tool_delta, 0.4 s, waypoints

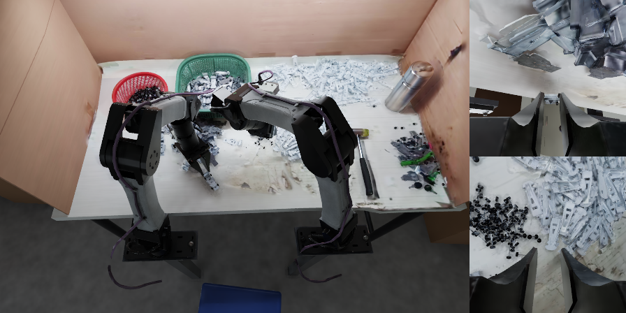R 97 767 504, 56 67 48, 81 -31 -50, 27. L -116 823 393, 16 96 -24, 81 1 58, 18. Camera 858, -2 88 47, 100 2 0

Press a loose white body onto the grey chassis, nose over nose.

R512528539470497505499 L500501500500499500485
